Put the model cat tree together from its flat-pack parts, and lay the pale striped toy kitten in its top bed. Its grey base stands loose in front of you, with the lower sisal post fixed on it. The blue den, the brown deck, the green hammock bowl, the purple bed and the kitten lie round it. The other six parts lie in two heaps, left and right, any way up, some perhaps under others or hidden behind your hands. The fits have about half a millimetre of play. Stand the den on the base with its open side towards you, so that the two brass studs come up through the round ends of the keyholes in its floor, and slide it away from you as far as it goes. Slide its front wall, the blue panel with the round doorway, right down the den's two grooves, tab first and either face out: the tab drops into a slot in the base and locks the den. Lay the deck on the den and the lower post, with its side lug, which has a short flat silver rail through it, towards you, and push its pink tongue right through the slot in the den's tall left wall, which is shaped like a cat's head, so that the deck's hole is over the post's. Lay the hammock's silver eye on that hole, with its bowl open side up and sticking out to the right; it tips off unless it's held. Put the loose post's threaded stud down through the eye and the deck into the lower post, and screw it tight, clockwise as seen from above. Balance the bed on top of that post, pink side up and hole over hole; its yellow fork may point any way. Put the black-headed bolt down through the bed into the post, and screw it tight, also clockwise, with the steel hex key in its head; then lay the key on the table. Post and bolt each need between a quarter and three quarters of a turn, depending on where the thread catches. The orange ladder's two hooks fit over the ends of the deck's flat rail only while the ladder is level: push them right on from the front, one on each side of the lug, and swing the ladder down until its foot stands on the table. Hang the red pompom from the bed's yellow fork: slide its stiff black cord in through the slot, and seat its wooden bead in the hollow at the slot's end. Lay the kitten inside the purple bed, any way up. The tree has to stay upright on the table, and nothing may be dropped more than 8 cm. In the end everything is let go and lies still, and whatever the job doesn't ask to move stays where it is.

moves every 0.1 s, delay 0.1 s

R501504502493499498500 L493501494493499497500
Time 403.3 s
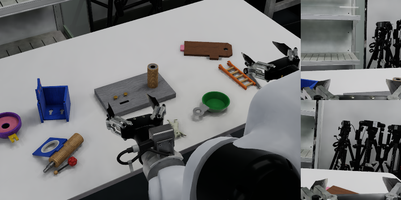C541 R566658484466507594593486535088e649672344 L485664441469508595595499531088e519676282

R503507504487499495500 L487502487486497494500
R504500506487499495500e508513535 L483493485485496493500
R503500505487498496500e564494590 L483492485486497493500e444499513
R504500506487498495500 L481491486486497494500e382476509
R503505504484496492500e585444639 L483494486484498496500e366457516
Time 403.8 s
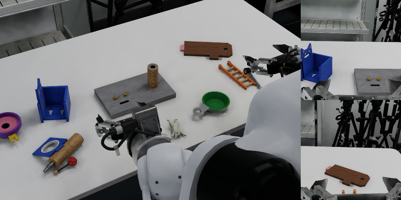C541 R568663487465532588591491539088e660670366 L477667434468537587593494537088e505673287

R504507504482496491500e561437627 L483496484482498495500e379446525
R507508505481497489500e542434612 L481497482480498494500e400443530
R508507506481498489500e526436594 L478496480479497494500e420445532
R509506508482498490500e516439577 L476495480479496494500e437450532
R510505510483498491500e509444560 L475494482480496494500e451455530
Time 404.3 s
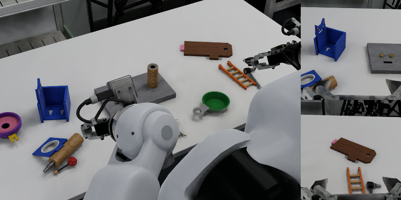C541 R569669487466561572588494547088e680648409 L472669426472566570591494542088e463653296

R509503512485499493500 L475494484482496494500e461458525
R506504510487499494500 L476493488486496496500
R505503509490500495500e501461527 L480495491488497496500
R505502508492500496500e501464520 L485497493490498497500e478452506
R504501506496500498500 L488497496495498499500
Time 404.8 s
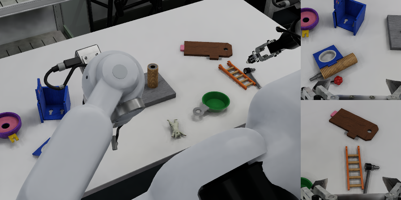C541 R571672490471579554586497550088e682628427 L463669419477585548588497547088e447634305

R503501505497500499500 L492499496496498499500
R502503502495499498500 L494501495495498498500
R502502504495500498500e499478511 L491500495494498498500
R503501505495500498500 L491499495494499498500
R502502504495500498500 L491499495495499498500
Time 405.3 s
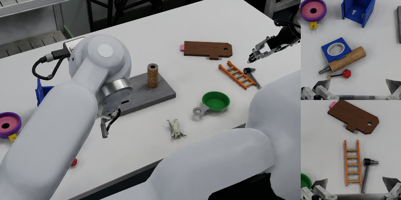C541 R572674491473584547586499551088e681619432 L461669416480589540587498549088e443623307

R502501504496500498500 L492499496495498498500
R502500503 L494500498497499499500e497485502
R502499503 L496499500
hold
hold
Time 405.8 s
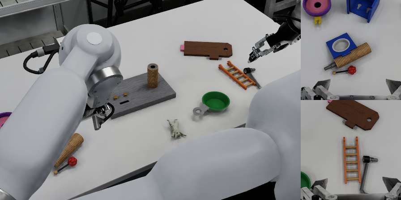C541 R572674491474586544586499551088e681614434 L459669415481591536587499550088e441617308

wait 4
L493505509501501501500
L487509519502503501500
L483517528504506500500
L478521534506507501500e496476502
L473522533506509503500
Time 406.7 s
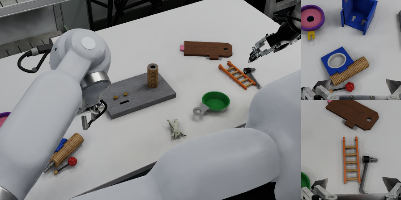C541 R572674492474586544586499551088e681614434 L453674427483588544591496542088e441616309

L472521534507511503500
L472522534509514504500
L471522534511515504500
L476522528510514503500
L479521523509513503500
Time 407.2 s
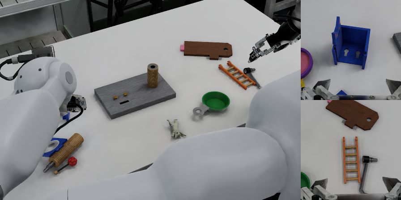C541 R572674492474586544586499551088e681614434 L441682447491576564599498516088e440610309

L486516518507510502500
L489513511505507501500
L495506506503504500500e499495504
L498504501e499494503
hold
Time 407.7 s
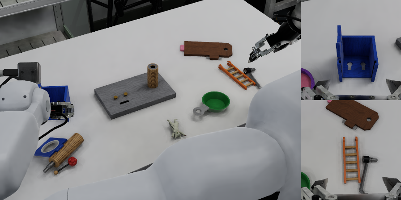C541 R572674492474586544586499551088e681614434 L436687452497571571600499504088e440611311

hold
hold
L500508513
L499517525
L500517522
L497516516
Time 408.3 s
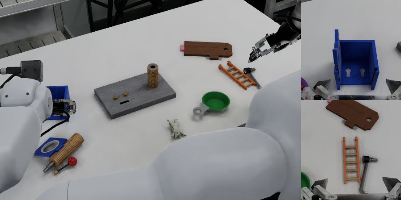C541 R572674492474586544586499551088e681614434 L437691460498570571600499504088e439612317

L496517516
L498515512
L499510506e499497511
L498504501499500500460e499494506
L500501500499500501460
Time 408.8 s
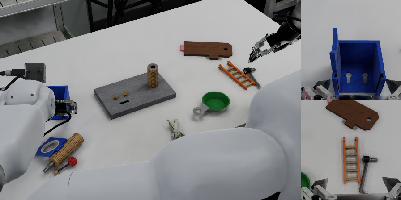C541 R572674492474586544586499551088e681614434 L436696464498571571600499504079e438614324

L500500500500500500460
L502500500500500500460
L501500500500500500460
L501500500500500500460
L502495500
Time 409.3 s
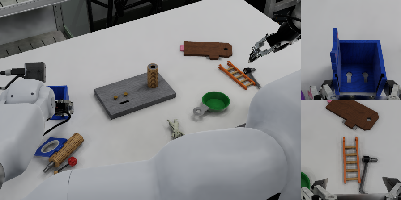C541 R572674492474586544586499551088e681614434 L435696464497571571600499505072e438613324

L502490500
L501476501
L499465501
L499473502
L500489501
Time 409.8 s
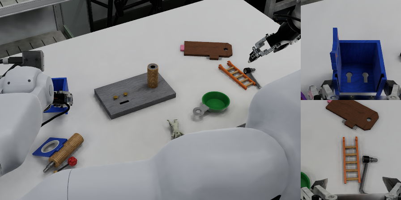C541 R572674492474586544586499551088e680615434 L436686465497571571600499505072e438611323

hold
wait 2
R487500496496501504500 L510499501500497500490
R474500493492501508500 L520498504500495500490
R459499491488502513500 L538495509500494499490
R451498490486504516500e482515516 L545493511500492499490
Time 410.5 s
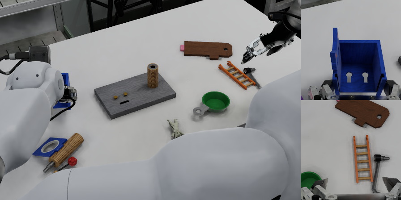C541 R563675488466587535586514550088e677619437 L441686465491571570599500514072e438611326

R447499489485504517500e481514516 L550492512501492500490
R449500489485503516500 L549493512501492500490e501503531
R449500488484503516500 L549494511500492499490e503503535
R449500488484504516500 L547492511500492500490
R449500488484504516500 L547491512501492500490
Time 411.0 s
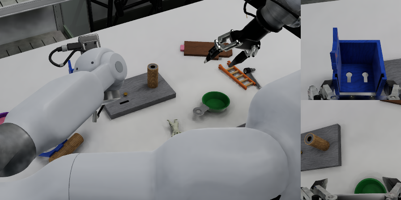C541 R536674482442580514578551535088e667629443 L462683470478571567595500531072e440615341

R449501487484503516500 L548493512501492499490
R449501488484503516500 L543498511500493499490
R449501488484504516500 L539503510500494500490
R455501490485503514500 L523509506500496500490
R462501491487502512500 L510514503
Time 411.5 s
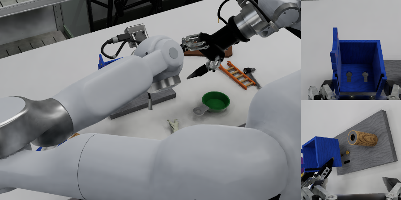C541 R510673475421562498561578514088e656641445 L481683474471571564590499543072e445620358

R473501495491502509500 L498512500
R481501495494502506500 L500508501
R491501498497502503500 L501503501
R497500500
hold
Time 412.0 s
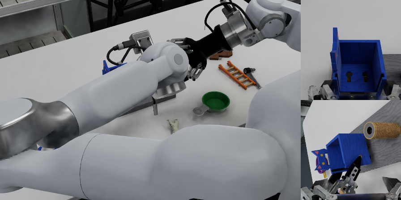C541 R502674473416554494553584505088e651647444 L481686473470571563590499543072e446622360

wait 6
L500503500
L500506500
L500508499501500500490
L500507499
L499505498
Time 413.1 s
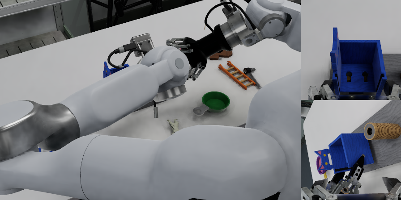C541 R501673473416553494553585505088e651647444 L481688474470570564590499543072e446623359

L499501499
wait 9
L499500500
hold
hold
hold
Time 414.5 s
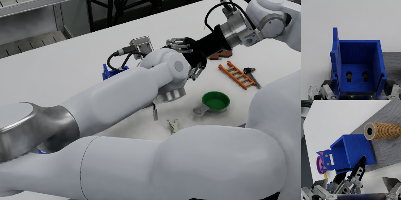C541 R501673473416553494553585505088e651647444 L481689474470570564590499543072e446623359

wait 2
L499503500
L499505500
L499505499
L500503498
L500502499
L501502500
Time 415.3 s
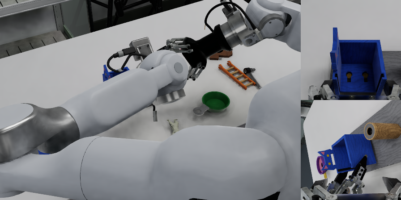C541 R501673473416553494553585505088e651647444 L481690474470570564590499543072e446623359

L501502500
L501502501e500494503
L500503501e499494502
L499502501
L499502500
L499502499
L500503500
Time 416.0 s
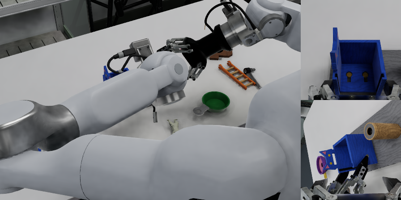C541 R501673473416553494553585505088e651647444 L481691474470570564590499543072e446622359

L500503500
L500503500
hold
hold
hold
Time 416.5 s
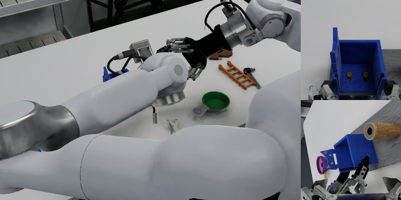C541 R501673473416553494553585505088e651647444 L480691474470570564590499543072e446623360

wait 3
L499500501
L498500502
L499500502
L501500501
L501500501
hold
L500500501
L499500501
Le499494501
L498500501e498493501
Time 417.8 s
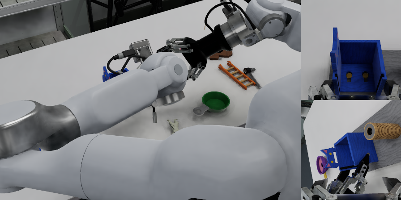C541 R501673473416553494553585505088e651647444 L480692475470570564590499543072e446623360

L498500501
L499500502
L499500502
L499500502
hold
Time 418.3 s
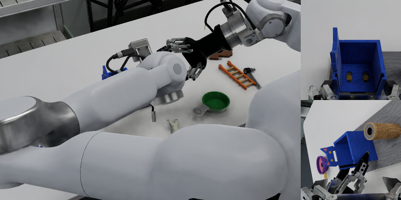C541 R501673473416553494553585505088e651647444 L480692475470570564590499543072e446621361

hold
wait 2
L499500502
L498500505
L498500504499501500516
L499500501499501500516
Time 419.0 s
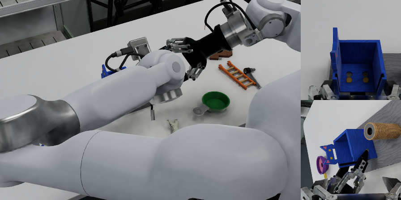C541 R501673473416553494553585505088e651647444 L479692477470571564590499543072e446621361

L499500501500500500514
L500500500500500500505
hold
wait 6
L501497497
L503494494
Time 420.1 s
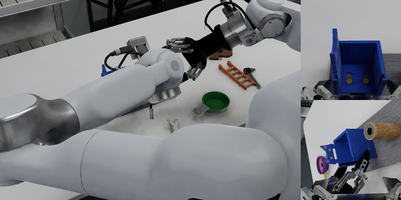C541 R501673473416553494553585505088e651647444 L479691477471571564591499542086e446620360

L505488489
L507483486
L500481476502510502500
L493481467502521504500
L478491462498527506500
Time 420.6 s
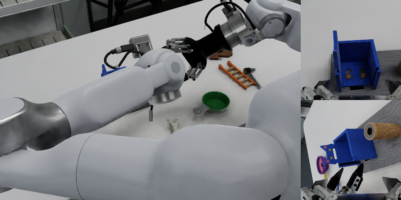C541 R501673473416553494553585505088e651647444 L480684467479569569596501528086e442615349

L474498466497532507500
L465503465492531508461
L463505463486528509461
L460500468482525509470
L459500468478522509490
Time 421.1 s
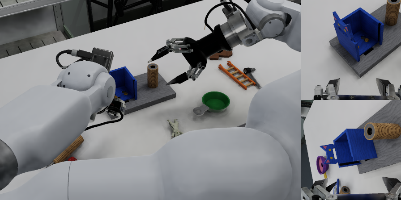C541 R501673473416553494553585505088e651647444 L470686450509582557594512469049e439597326

L456499469474517510500e513407541
L454499467470513511500
L455498470472506511500
L459499476475501510500e538440563
L473500481481500507500e533461551
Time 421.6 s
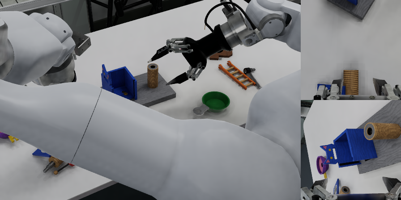C541 R501673473416553494553585505088e651647444 L454688434506599510584501446048e447566344

L478499489488499506500
L488500494494499503500
L495500499e506496507
hold
hold
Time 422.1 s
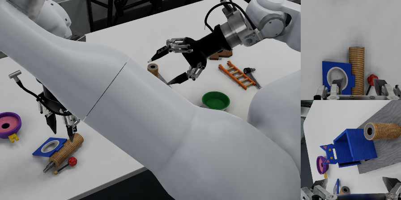C541 R501673473416553494553585505088e651647444 L449688430501600499585499447048e455558357

hold
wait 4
L505511508
L510523516
L513527517
L508527510e510507528
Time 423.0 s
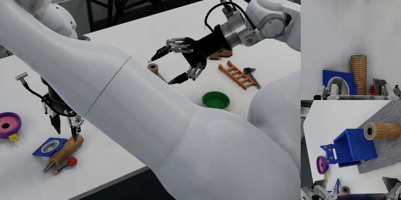C541 R501673473416553494553585505088e651647444 L451694436500600500585500447048e456560362

L503528505e512504525
L498519498
L498511497
L500506499e512494512
L501505499500500499460e512493511
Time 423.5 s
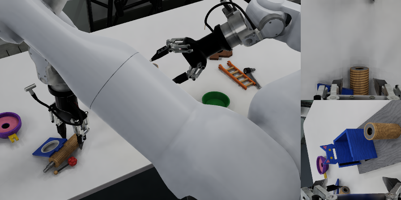C541 R501673473416553494553585505088e651647444 L453702437501600500585499447048e459562370

L497501498500501501460
L498500498500500500463
L500500499500500500472
L501500498500500500472
L500500499500500500472
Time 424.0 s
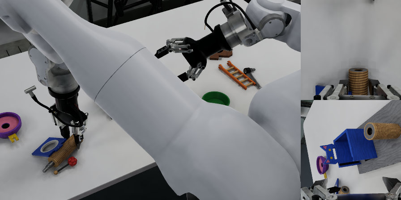C541 R501673473416553494553585505088e651647444 L452702437500600500584500447030e462560373

L501495498
L501491498
L500478499e516479501
L500468498e522472500
L498476500
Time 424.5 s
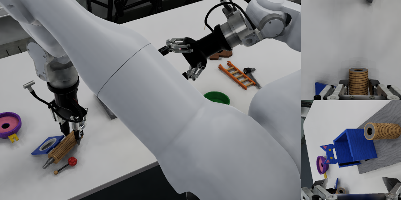C541 R501673473416553494553585505088e651647444 L452694437501600500585499447030e465556372

L499492499
L502501497
L502501497
L501501498
hold
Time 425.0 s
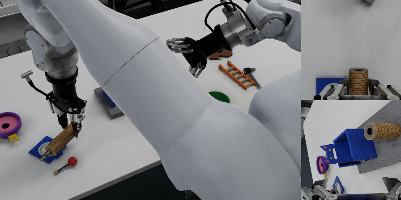C541 R501673473416553494553585505088e651647444 L452692437500600500585500447030e468552372

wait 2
L503497499500508500490
L506494498500517500490
L510490496499525500490
L513489495499531500490
L513490495500533500490
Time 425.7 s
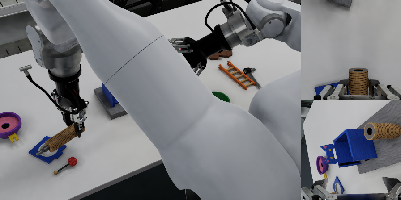C541 R501673473416553494553585505088e651647444 L456689436501600500561499421030e469549371

L513492494500532501490e498494489
L513495494499532501490e494497489
L517497496500533499490
L515501496500533499490
L514504495500532500490
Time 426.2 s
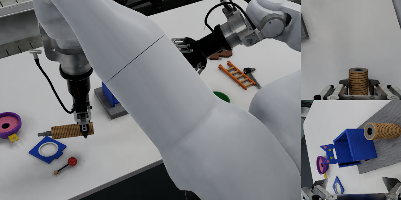C541 R501673473416553494553585505088e651647444 L464687433500600499505499400030e470547368

L514508495500532500490e494505497
L515511495500533500490e490508497
L516515496500532499490
L517516495499533499490
L513520495499527500490
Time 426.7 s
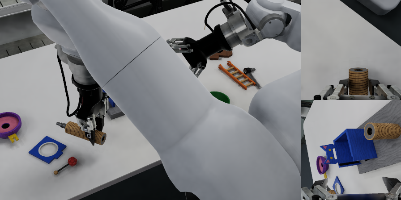C541 R501673473416553494553585505088e651647444 L470693430499600499447499415030e468549368

L511523496500520500490e490516506
L507520497499511500490e489516504
L506516499500504499490
L502510501
L500507501
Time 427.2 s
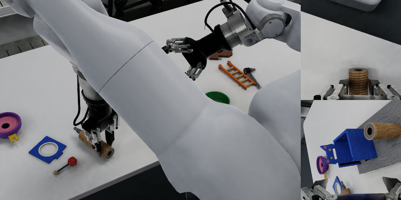C541 R501673473416553494553585505088e651647444 L474701428499600499432499427030e465554371

L499504501
L499502501
L498500502
L498500502
L498500502
L499500502
L499500502
hold
L499500501500499500514
L499500501500499500514
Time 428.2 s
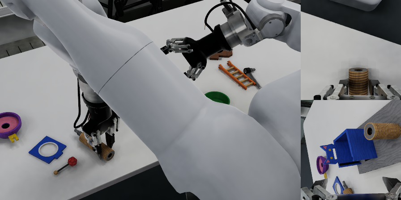C541 R501673473416553494553585505088e651647444 L474702428499600499432499426030e465555371

L500500501500500500512
hold
hold
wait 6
L500486499
L500472499
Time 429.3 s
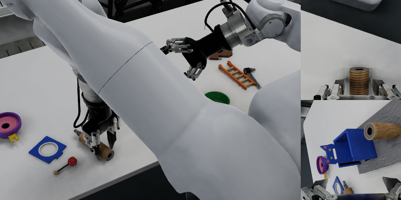C541 R501673473416553494553585505088e651647444 L473701428499600499432498427042e465554370

L485466504500498499500
L471468507500496498500
L452480512500493499500
L444491513499492499500e481519493
L440498512498492498540e478527497
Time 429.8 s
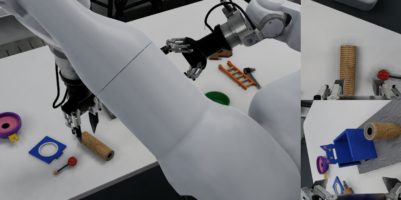C541 R501673473416553494553585505088e651647444 L458689431501600496436497423042e463553365

L442498514499492497540
L448497514500493498529
L453498511500494499510
L466499506499495499500e482528495
L475500505499496499500e473538483
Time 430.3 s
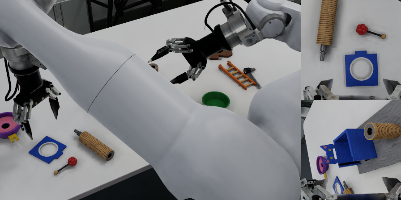C541 R501673473416553494553585505088e651647444 L434688436504600493444496417081e456564366

L491500506501498498500
L500500506502499498500e496506496
L502499502e502496502
Le503495502
hold
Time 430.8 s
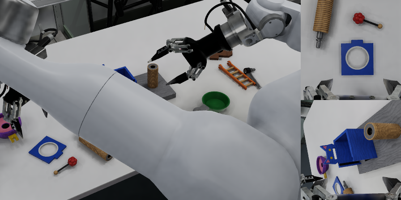C541 R501673473416553494553585505088e651647444 L432688437506600494446498416081e450573362

hold
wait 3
L501515500
L502530499501499500500
L501528497
L502524496e493518498
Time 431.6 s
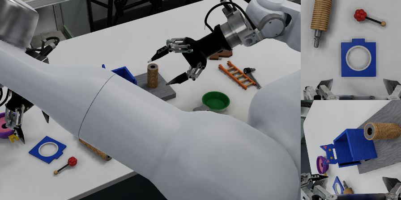C541 R501673473416553494553585505088e651647444 L433696437506600495446499416081e449576363

L500524499e493520498
L501520498
L500511499
L498503500500499500460
L498501500500499500460
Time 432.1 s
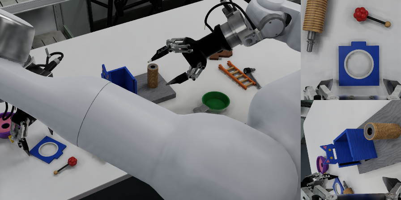C541 R501673473416553494553585505088e651647444 L433703437506600495446499416072e447582363

L498500500500499500460
L499500500500499500460
L499500500500499500460
L498500500500500501460
L498495500
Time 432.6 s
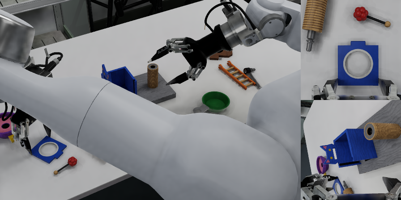C541 R501673473416553494553585505088e651647444 L433703437506600494446499416065e447581363

L499490500
L499477501
L499468500e496492486
L498477501e496497488
L501492502
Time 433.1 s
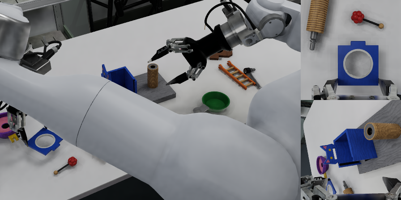C541 R501673473416553494553585505088e651647444 L432693437505600495446498416065e447579360

hold
hold
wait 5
R501502500506497500500 L509495506506502505490
R501503500512494500500 L518489513512504510490
R503505498518491501500 L533480520518508515490
